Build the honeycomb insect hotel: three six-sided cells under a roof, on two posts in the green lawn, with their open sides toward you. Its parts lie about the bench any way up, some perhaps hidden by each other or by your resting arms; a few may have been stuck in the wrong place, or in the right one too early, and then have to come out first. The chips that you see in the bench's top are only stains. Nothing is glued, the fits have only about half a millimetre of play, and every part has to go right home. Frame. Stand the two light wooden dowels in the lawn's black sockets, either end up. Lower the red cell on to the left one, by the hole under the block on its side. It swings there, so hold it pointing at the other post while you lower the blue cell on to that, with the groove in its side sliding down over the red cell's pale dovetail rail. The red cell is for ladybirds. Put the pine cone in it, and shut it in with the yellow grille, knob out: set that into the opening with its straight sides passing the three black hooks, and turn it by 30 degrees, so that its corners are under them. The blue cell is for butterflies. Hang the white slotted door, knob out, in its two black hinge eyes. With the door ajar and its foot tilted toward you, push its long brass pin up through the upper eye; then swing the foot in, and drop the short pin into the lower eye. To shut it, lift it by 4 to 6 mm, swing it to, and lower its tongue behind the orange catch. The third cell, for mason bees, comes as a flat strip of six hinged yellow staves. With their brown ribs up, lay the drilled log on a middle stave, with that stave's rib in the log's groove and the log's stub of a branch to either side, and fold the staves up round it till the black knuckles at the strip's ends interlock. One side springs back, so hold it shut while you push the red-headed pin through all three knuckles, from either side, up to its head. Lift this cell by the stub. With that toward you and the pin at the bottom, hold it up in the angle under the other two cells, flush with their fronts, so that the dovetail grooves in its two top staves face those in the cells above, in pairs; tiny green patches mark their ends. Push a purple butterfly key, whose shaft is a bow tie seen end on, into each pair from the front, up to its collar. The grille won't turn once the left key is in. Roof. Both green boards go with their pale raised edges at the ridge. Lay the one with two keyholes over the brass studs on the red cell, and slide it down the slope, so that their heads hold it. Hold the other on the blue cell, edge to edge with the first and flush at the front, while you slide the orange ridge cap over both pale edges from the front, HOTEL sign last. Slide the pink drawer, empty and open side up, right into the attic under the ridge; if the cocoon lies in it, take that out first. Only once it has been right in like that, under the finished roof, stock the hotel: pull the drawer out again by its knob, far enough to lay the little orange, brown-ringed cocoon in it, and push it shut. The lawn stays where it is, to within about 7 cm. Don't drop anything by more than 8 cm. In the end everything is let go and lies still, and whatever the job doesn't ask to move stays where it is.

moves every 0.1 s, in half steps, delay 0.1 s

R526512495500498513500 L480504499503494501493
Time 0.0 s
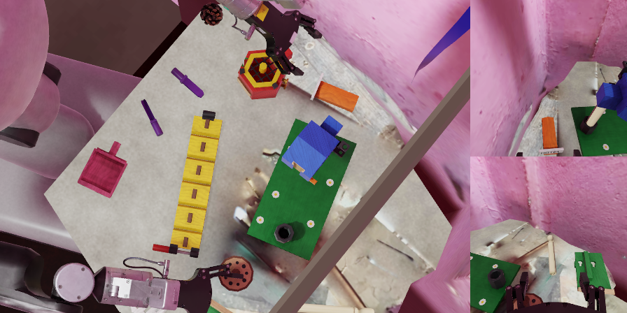C580 R501800242595527488488500401070e361791267 L532803347571560463456496410069e424788413

R550524491502498523500 L461510499504486505493
R566516489502498523500 L448512491502486506487
R568516488502498523500 L450512490502486506491e460508476
R566516487500496523500 L449514493503486508487e464504481
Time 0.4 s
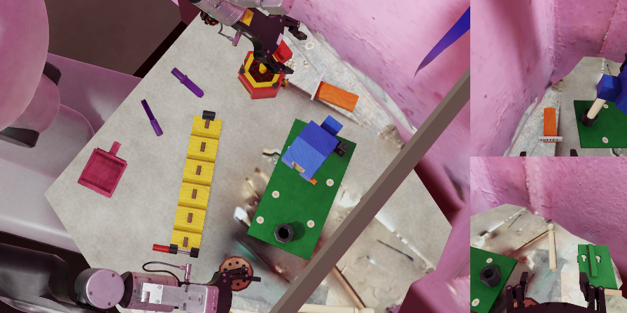C580 R509806241589544490489500401070e373793262 L525804348572563472466498406058e418790407

R558520490500496523500 L450510492504486505491
R537508495500498513500 L468506492501492504495
R528512496501498510483 L469508492499494504491
R525528498502498516483 L470508498503492503492e485498499
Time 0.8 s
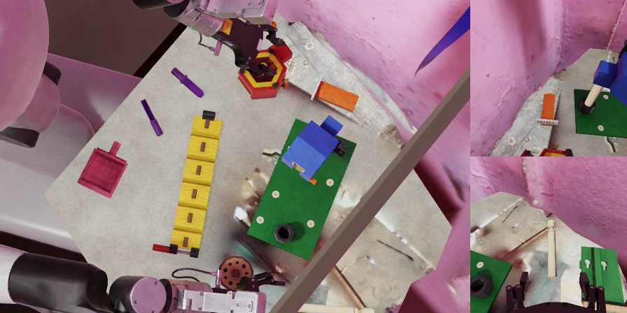C580 R518810239583556492491499400067e388794257 L517806347572566480474499403047e411791403

R525524498502498516489 L468508492501492504494e489496504
R516508498501498508500 L482504496
R514508497500500506486 L484504497501498502492
R513514500499500509486 L485502499503496501492
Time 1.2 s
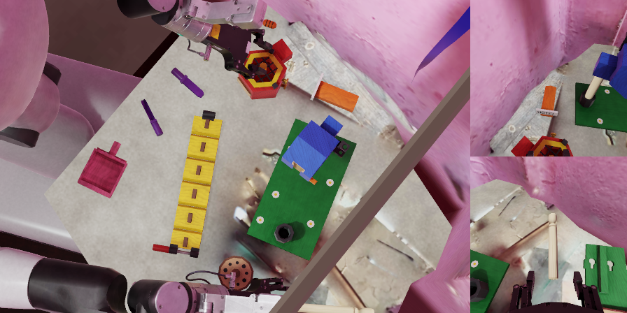C580 R522815239577563493492499400051e396793255 L512807347572567484479500402039e409791403

R513512500499498509491 L484502497501496502495e503498509
R510510499500498506500 L486504496501496502500e507498514
R510510499500500506500 L489502500
R508510499500500506500 L488500496501498502500
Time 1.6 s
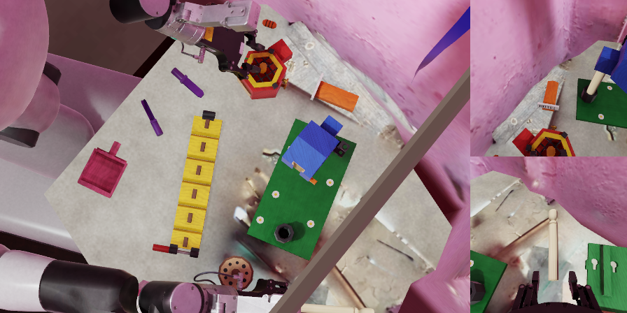C580 R524818239573568494493499400040e400792253 L509808347572568487482501402033e408790404

R511508500500500506500e516492486 L487502500501496502500
R506508500e510492486 L490502497e501500502
R503502497 L495502498e505498507
hold
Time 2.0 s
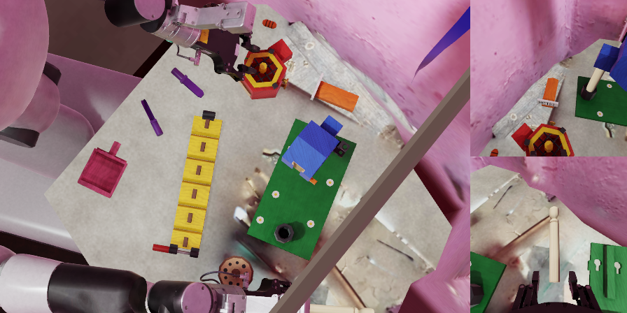C580 R525819239571570494493499400040e402791252 L507808346572569489484501401033e407790403

hold
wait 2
R511520496 L510512499
R520534495 L516524497502500499500
R516534497 L516526497
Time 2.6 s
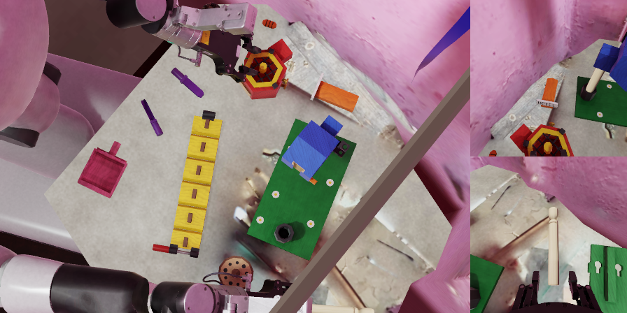C580 R527822238571570493492498400040e403790251 L509810346572569489484501401033e408790404

R515526501 L513520495
R515522501 L512516498
R513520502 L508512499
R511516500 L508510499
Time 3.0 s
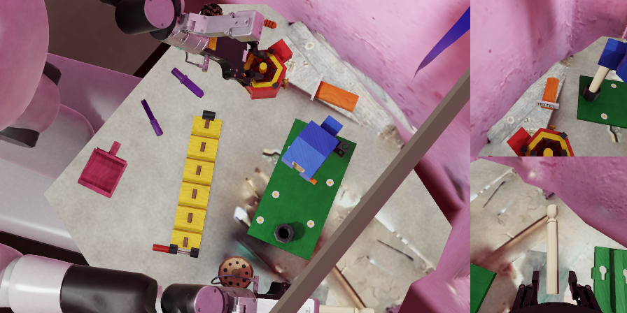C580 R530827238571570493492498400040e405790252 L511814345572569489484502401033e411791405

R505510502 L506508500e514498510
R507506502 L506506500e515498512
R510508503 L506508500
R510510503 L508508499
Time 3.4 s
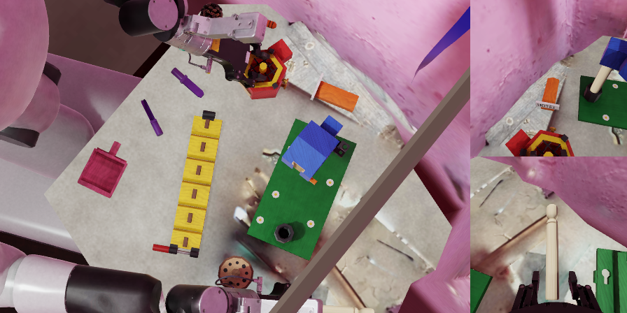C580 R531829237571570493492498400040e406790252 L512815345572569489484502401033e413790406

R510510503 L508508499
R507506502 L506506500
R503502503
hold
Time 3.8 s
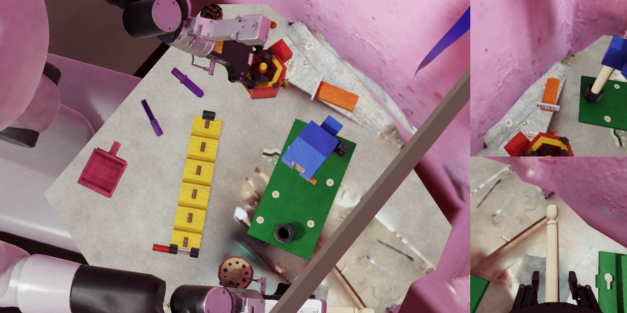C580 R533831237571570493492498400040e408789252 L514816345572569489483502401033e414791406

R501500504500500500460 L500500500502500499467
R501500504500500500460 L500500500502500499467
R501500502500500500472e497498492 L500502500500500500480
R500500500500500500482e497498492 L498502501500500500488
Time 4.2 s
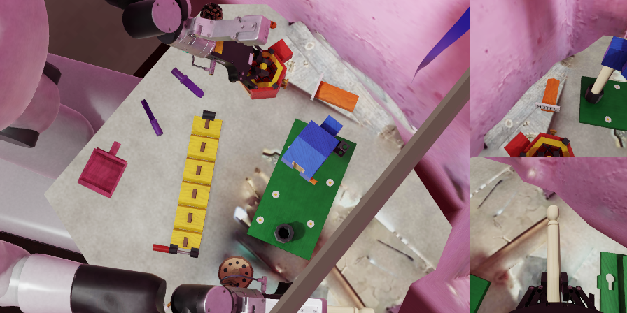C580 R533831238571570494492499400018e408789252 L514816345572569490483502401013e414791406

R499500496500500500482 L498502501500500500488
R500500500500500500482 L498502501500500500488
hold
hold
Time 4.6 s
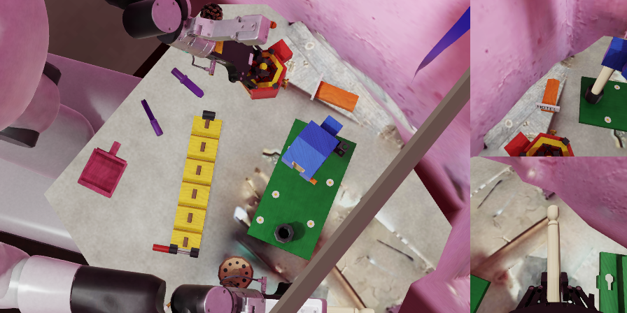C580 R533831237571570493492498400018e408789251 L514816345572568490484502401013e414791406

hold
hold
hold
hold
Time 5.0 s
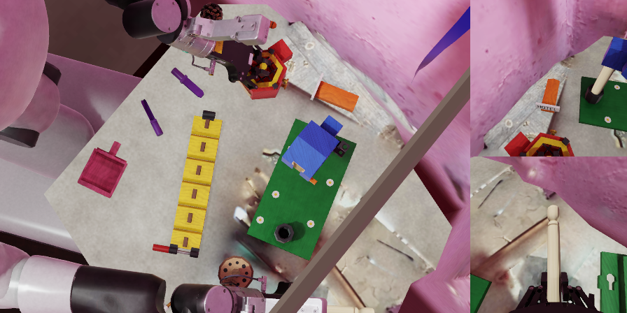C580 R533831238571570493492498400018e408789251 L514816345572568490484502401013e414790407

R498472501 L500502500501508502490
R496442501501500497490 L500500500501516502490
R492426507500502489490 L500500500500520500490
R481430513497502486490 L501500502502518499490e525478553
R478456516499500492490 L501500504502512499490
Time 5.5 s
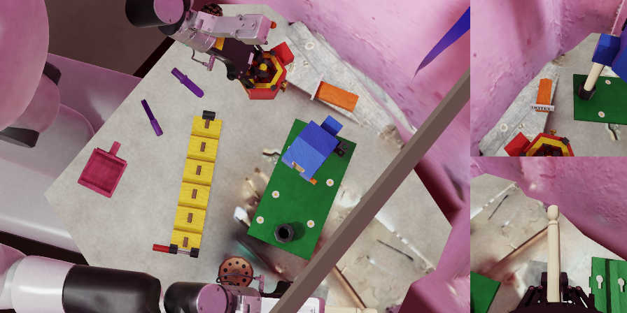C580 R532819238574567492492498400018e406790251 L514816344570569481473502404013e416788413

R473460518500500487490 L503500503502512499490
R466450523500502481490 L503500501500512500490
R459450527500502481490 L501500504501512502490
R459450527500502481490 L501500504502512499490e526476537
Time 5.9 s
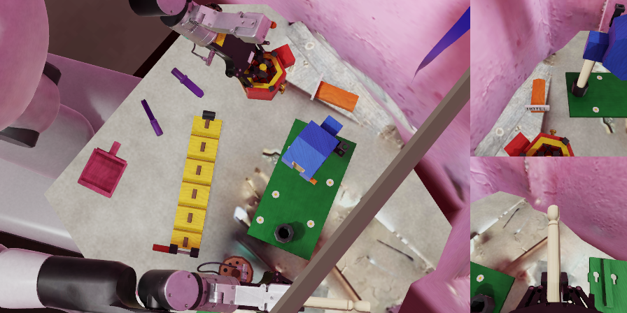C580 R526809242581559491491498400018e397792254 L513816344568569475464502407013e420785420

R459448527500502481490 L503500503502514499490e529472541
R459450527500502481490e443504512 L503500501502514499490
R474472516499502490490e465500502 L503500503502508499490
R472474516499500492490 L503500503500508500490
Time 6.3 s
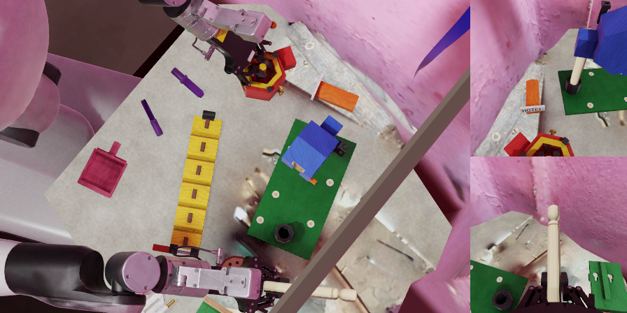C580 R519798247588547490489499401018e387794258 L513816344566569469456502410013e424780427

R466454523498500484490 L503500503500510500490
R460446525498502482490 L503500503502512499490
R474474516499502490490 L503500503502508499490e518482521
R475472519500500489490 L505500502500508500490e520480520
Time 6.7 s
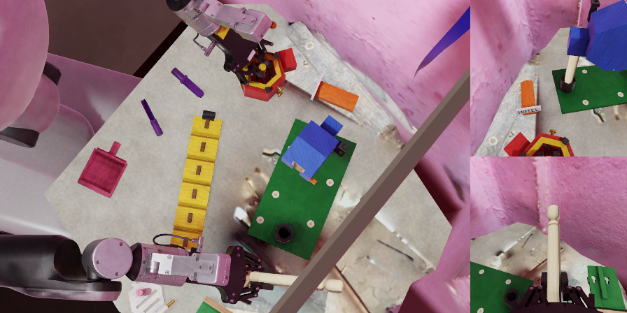C580 R513789251592538488488498401018e378794260 L513816344563569464449502414013e426777431

R466456523498502484490 L505500502500510500490
R459446527500502481490 L503500503502512499490
R474474518500500489490 L503500503502508499490
R489496506457488505490 L503500503502510499490
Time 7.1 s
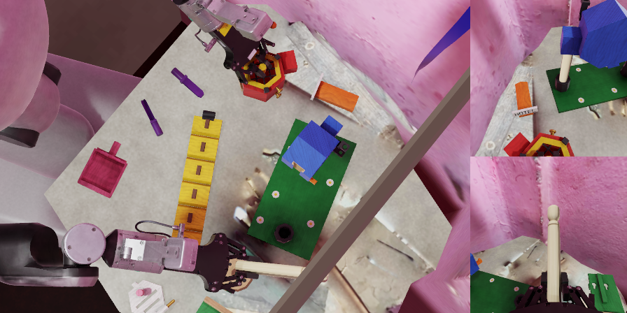C580 R507780255595527487487499401018e371792260 L513816344560569459443502418013e429772435

R498502501414476514490 L503500503500516500490
R501496504398468513490 L503500503500512500490
R501496502398468513490 L506500504
R500500500397470515490 L505500502
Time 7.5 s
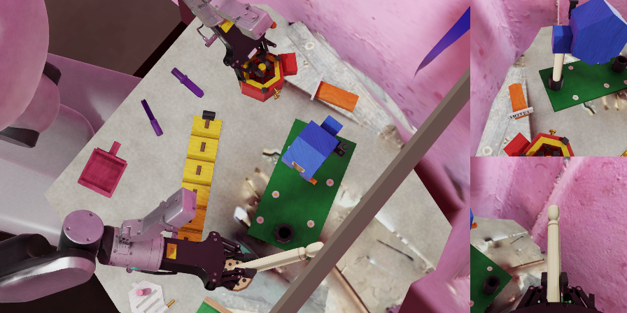C580 R506780256595527487504444417018e372783239 L513816344556569454436501423013e432768439

R500496500397470514490 L505500502
R502492499398470513490 L505500502
R501492497398470513490 L505500502
R503490497400470510490 L503500503
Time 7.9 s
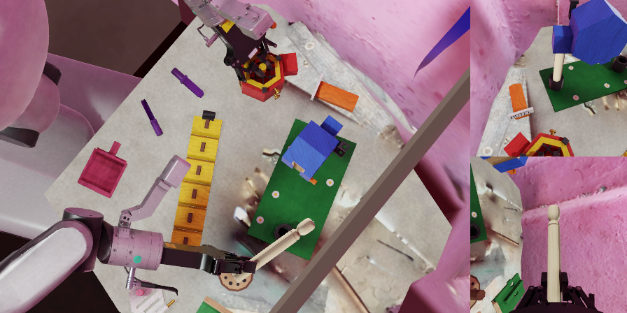C580 R506781256595528487525405481018e381764216 L513816344556569454436501423013e432768439

R505492496400472510490e537436468 L503500503
R505494496400472512490 L503500503
R503494497400472512490
R502494495400474512490
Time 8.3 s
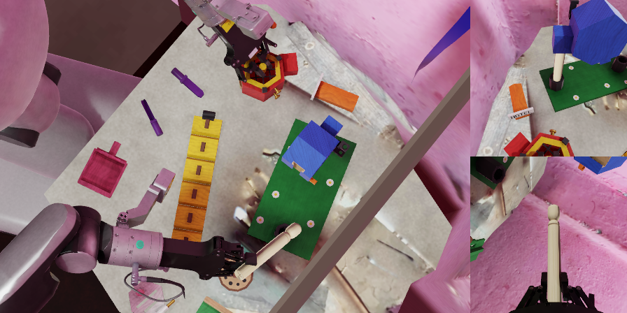C580 R506781256596527488529423556018e388751208 L513816344556569454436502423013e432768439

R502496495400474512490
R503494497402474512490
R502494495402474512490
R515504514448482521490
